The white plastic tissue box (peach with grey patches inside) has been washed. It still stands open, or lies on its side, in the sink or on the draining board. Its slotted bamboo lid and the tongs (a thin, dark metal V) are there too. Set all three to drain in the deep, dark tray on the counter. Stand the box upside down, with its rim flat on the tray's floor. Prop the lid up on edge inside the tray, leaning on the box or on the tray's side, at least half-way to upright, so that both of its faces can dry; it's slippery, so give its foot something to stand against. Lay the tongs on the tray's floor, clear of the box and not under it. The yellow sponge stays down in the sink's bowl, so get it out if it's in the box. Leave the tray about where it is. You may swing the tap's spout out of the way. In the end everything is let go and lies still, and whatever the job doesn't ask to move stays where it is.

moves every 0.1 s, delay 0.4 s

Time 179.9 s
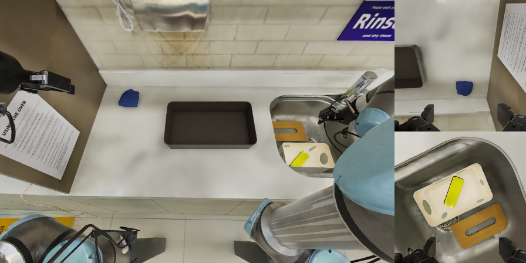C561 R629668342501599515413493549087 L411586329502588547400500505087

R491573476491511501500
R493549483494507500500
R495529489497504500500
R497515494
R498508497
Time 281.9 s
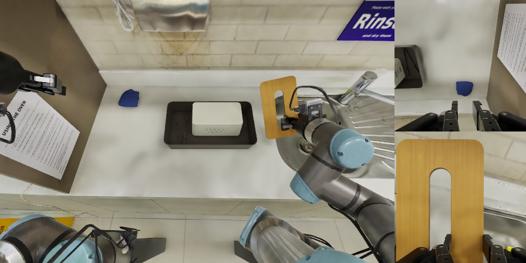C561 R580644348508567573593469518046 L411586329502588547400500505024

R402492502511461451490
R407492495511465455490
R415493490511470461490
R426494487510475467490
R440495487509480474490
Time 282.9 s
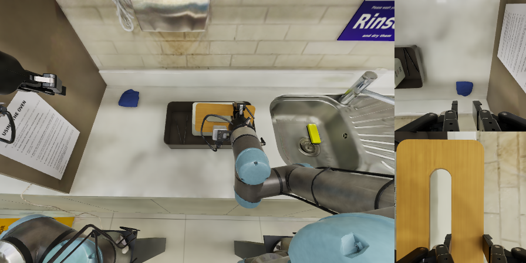C561 R529641352502547588499412547046 L411586329502588547400500505024

R498500500
hold
hold
hold
hold
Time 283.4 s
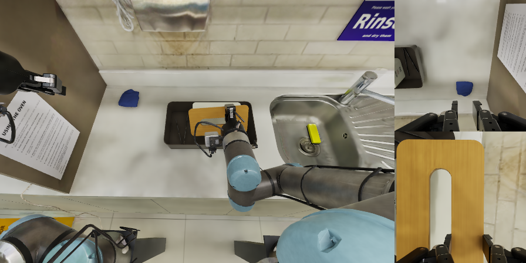C561 R525641350501545589492411545046 L411586329502588547400500505024

hold
R500503500
R500507500
R500512500
R500517499
R500521499
R500518499
R500519499
R500520499
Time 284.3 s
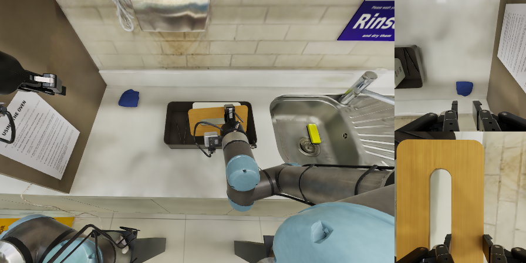C561 R525642351501545589492411545046 L411586329502588547400500505024

R501522499499500499490
R501519499
R501519499
R500518499
R500518498
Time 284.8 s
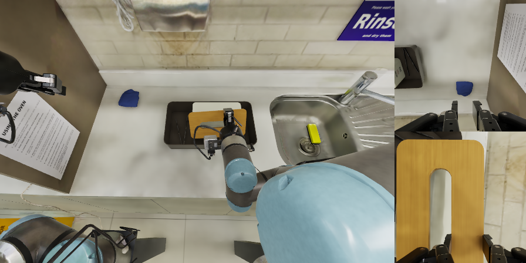C561 R525648351501545589492411545046 L411586329502588547400500505024

R500518498
R500516498
R500515499499499500490
R500513499
R500512499498499500490
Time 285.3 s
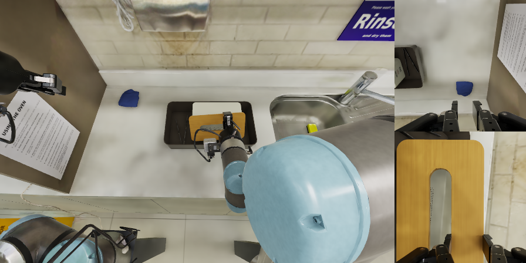C561 R525653351502545589492411545046 L411586329502588547400500505024

R501511500
R501511500
R501510500498500500490
R501508500
R501507500
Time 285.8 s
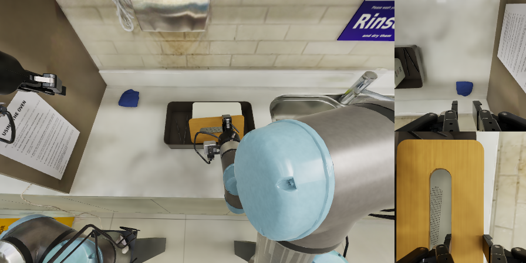C561 R525657350501546589491412546046 L411586329502588547400500505024

R501507500
R501506500498500500490
R500506500
R500505500
R500505500
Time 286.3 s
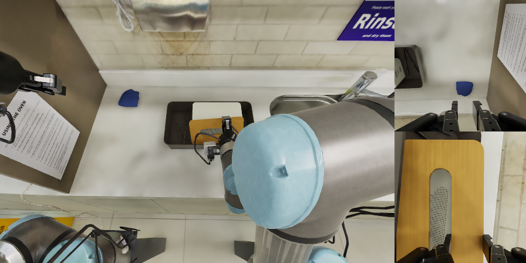C561 R525660350501548588491413548046 L411586329502588547400500505024

R501505500498500500490
R501505500
R501505500
R501504500
R500504500499500500490
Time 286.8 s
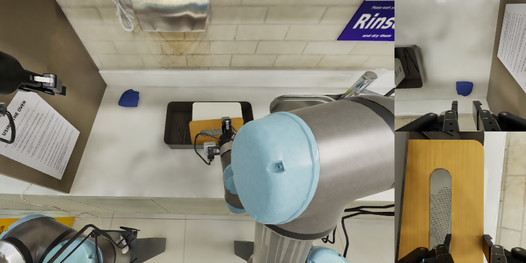C561 R525661350501549587491413549046 L411586329502588547400500505024

R500504500
R500505500498500500490
R500505500
R500504500
R501502500
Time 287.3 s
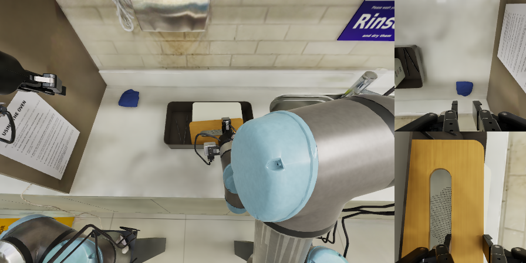C561 R525663350501550587491414550046 L411586329502588547400500505024

hold
hold
hold
hold
hold
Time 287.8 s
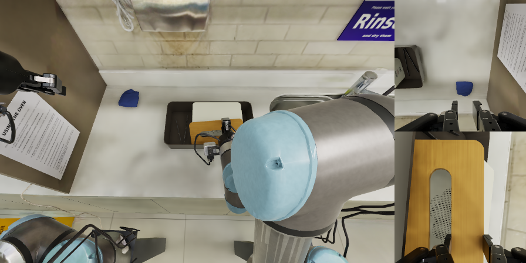C561 R525664350501551586491415551046 L411586329502588547400500505024

R500500500500500500514
R500500500500500500508
R499501501500500500508
R499501502500500500508
R500502502499501501507
R500503501497501501500
R502505501493502502500
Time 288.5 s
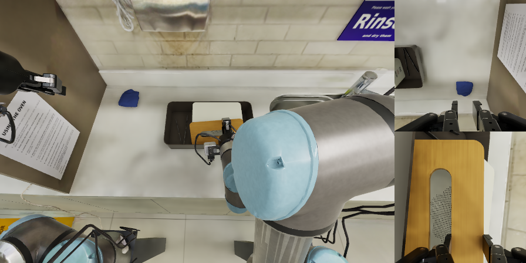C561 R525664351501552586491415551051 L411586329502588547400500505024

R503506501490503503500
R504508501487503504500
R504509501485504505500
R504509500485504505500
R504508499485504505500
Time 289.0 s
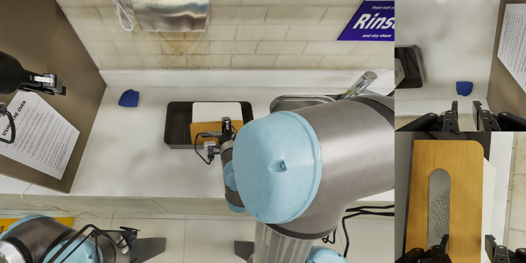C561 R525665351501555584493416554054 L411586329502588547400500505024

R503504497488503504500
R503501496491502503500
R502496493495501502500
R501493491497501501500
R500489489
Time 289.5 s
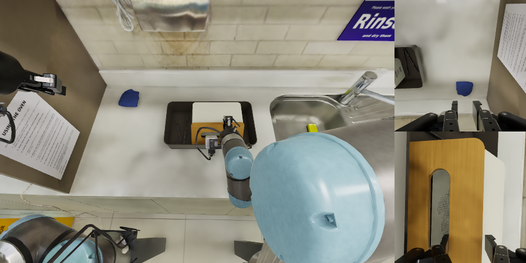C561 R526667351502567575499425567054 L411586329502588547400500505024

R500486487
R499484485
R499483485
R499483484
R499483485
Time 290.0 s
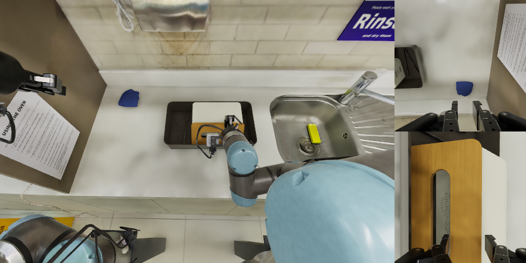C561 R527665348501570571501429570054 L411586329502588547400500505024

R500486487
R500489489
R500493493
R499496495
R499498497
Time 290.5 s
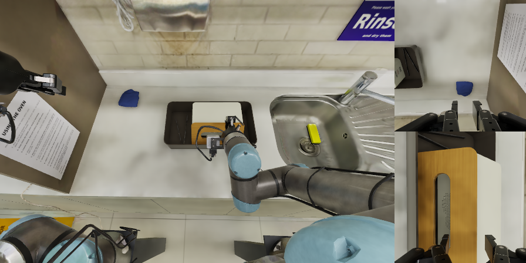C561 R527660344501570571501429570054 L411586329502588547400500505024

hold
hold
hold
hold
hold
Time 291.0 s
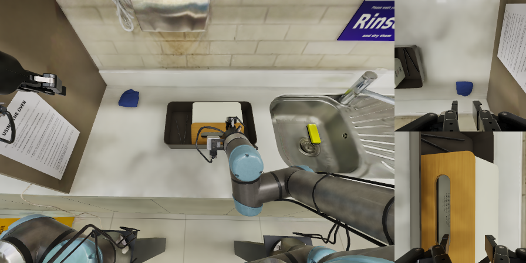C561 R527658342501570571501429570054 L411586329502588547400500505024

R500496500
R499485498
R497469494
R496451487
R496435479
R497424469
R499420461
R502423456
R503433456
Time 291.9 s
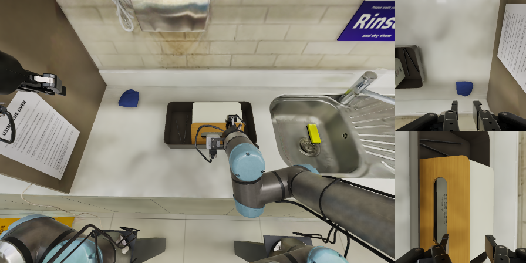C561 R526650340501570571501429570054 L411586329502588547400500505024

R504448463
R503466474
R502480484
R501489492
R501494497
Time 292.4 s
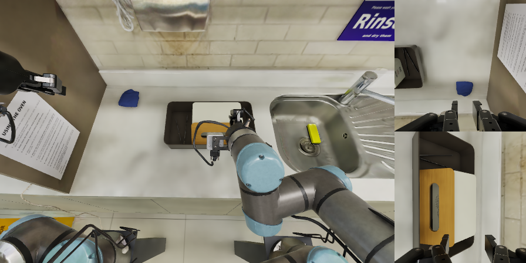C561 R526627327501570571501429570054 L411586329502588547400500505024

R500497499
R500498500
hold
hold
hold
